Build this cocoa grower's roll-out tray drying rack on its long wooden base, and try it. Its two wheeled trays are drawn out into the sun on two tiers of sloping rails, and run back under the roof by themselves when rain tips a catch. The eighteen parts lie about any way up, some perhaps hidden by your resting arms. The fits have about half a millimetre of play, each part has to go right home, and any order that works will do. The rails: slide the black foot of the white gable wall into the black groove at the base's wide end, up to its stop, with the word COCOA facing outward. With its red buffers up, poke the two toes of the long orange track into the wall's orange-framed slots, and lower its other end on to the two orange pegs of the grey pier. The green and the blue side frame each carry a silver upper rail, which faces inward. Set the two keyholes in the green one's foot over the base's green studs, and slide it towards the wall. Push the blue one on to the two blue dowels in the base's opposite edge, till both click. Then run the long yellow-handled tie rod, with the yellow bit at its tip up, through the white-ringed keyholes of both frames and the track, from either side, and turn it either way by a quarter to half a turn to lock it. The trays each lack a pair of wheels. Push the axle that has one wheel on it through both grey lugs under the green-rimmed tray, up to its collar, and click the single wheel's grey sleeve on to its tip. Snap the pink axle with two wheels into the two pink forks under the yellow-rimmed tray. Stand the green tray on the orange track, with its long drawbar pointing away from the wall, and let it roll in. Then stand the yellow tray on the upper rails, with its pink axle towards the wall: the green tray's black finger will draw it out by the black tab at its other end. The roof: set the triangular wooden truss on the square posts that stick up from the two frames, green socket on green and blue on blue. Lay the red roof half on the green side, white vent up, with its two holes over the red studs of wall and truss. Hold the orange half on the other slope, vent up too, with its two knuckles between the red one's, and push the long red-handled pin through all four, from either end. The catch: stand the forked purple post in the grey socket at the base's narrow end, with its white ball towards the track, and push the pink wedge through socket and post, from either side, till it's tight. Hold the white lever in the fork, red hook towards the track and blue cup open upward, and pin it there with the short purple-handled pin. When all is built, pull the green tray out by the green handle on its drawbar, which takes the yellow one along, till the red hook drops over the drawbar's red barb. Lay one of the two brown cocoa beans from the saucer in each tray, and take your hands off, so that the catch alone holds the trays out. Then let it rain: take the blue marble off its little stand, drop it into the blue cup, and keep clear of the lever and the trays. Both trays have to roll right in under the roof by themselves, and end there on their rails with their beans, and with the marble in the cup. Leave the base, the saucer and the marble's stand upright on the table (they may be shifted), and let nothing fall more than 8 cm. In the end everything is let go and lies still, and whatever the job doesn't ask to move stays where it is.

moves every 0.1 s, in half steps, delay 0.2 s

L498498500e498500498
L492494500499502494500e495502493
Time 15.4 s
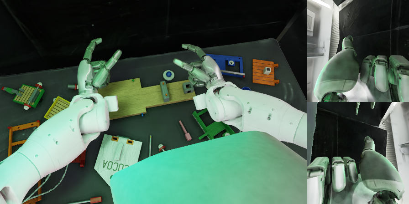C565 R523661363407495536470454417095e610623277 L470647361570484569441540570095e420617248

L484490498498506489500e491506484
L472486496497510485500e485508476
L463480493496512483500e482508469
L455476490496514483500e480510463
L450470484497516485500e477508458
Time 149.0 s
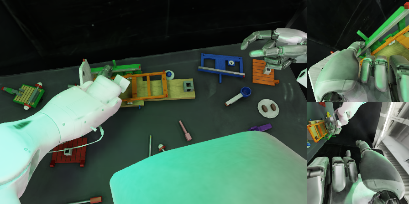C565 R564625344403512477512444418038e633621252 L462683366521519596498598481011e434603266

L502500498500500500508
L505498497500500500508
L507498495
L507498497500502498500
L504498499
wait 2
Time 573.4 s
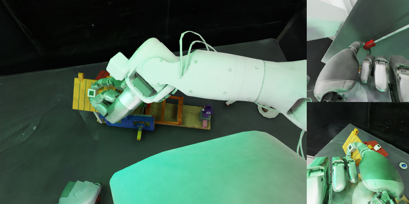C565 R463638320412528539522450584018e580596295 L459694260505600499484502599013e398594202

hold
hold
L496492507499494496490
L493484515500488492490
L490480518502486492490
Re495470503 L490482516499486494490
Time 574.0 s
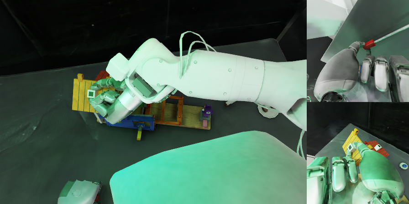C565 R463638320412527539522450584018e580596295 L458693261507600498481503598013e398593202

Re495464503 L490484518500486492490
R500496502 L489484522500484492490
L489484522500482492490
L489486520500484492490
Re494470501 L489486520500486492490
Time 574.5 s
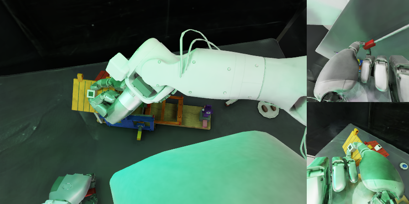C565 R463638320412527539522450584018e580593296 L456688265515599499467506594013e398591200

Re494468501 L487486522500484490490
L486486524500482490490
L490488518500486492490
L490488518500486492490
L489486522500482492490
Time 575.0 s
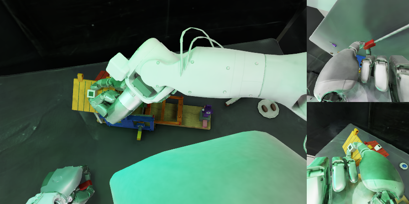C565 R463638320412527539522450584018e579589296 L453685270524597502454510589013e398589199

Re494476501 L486486524500482490490
Re494476501 L490490518502486492490
L490490518502484492490
L489488522500482492490
L486486524498482489490
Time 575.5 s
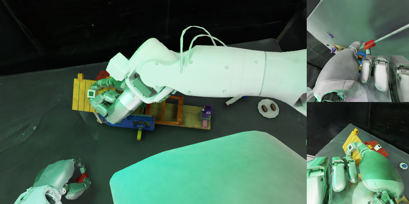C565 R463638320412527539522450584018e579587296 L450682276532595506442514580013e398589198

L490488518500486492490
L490488518502486492490
Re494484499 L487488522500482492490
Re494482499 L486488524498482489490
L490490518500486492490
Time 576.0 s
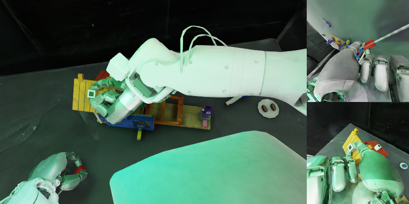C565 R463638320412527539522450584018e578586296 L447679280538592511433520571013e398588199

L490490518502486492490
L489488522500482492490
L488488524498482489490
L490490518500486492490
L490490518502486492490
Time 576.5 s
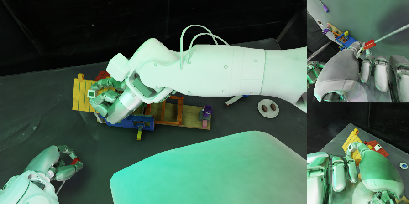C565 R463638320412527539522450584018e578584296 L444676286544588516424527560013e398588199

L489490522500482492490
L488488524498482489490
L492490519500486492490
Re496488499 L490490518499486494490
Re496488499 L487490520500482492490
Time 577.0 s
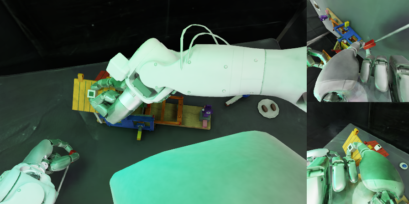C565 R463638320412527539522450584018e578584296 L441673291549584523419534548013e398589200

L486488524500480492490
L492490519497486493490
L492490519497486493490
L489488522500482492490
L488486526500480492490
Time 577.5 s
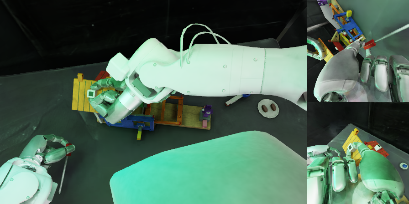C565 R463638320412527539522450584018e577583295 L438671295553580530416542536013e398588203

L491488521499486496490
L491488521499486494490e499482522
L488484526498482491490
L487480530500480492490
L490492516499486494490
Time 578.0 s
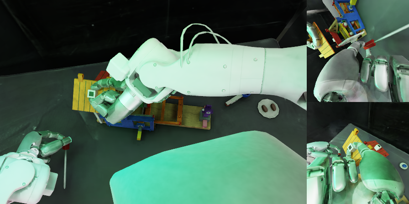C565 R463638320412527539522450584018e577583295 L436669300553576537415548523013e398586206

L490492516500486492490
L489490522500482490490
L488488526500482490490
L492492517499488494490
L490492516499486494490
